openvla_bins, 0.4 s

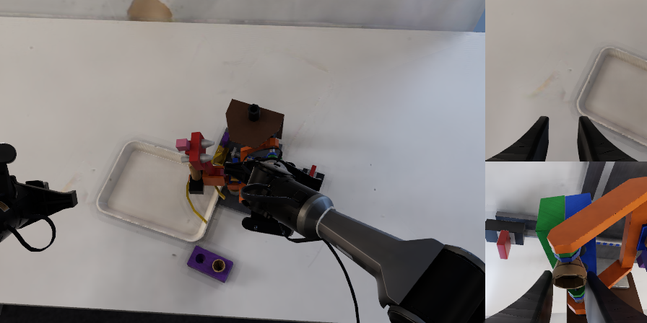R 57 21 824, 11 -8 99, -98 -18 9, 23. L -320 45 678, -7 -19 98, 99 -9 5, 22. Camera 873, -2 -43 -90

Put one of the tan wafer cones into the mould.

129 130 134 128 130 129 55 128 128 128 128 128 128 59
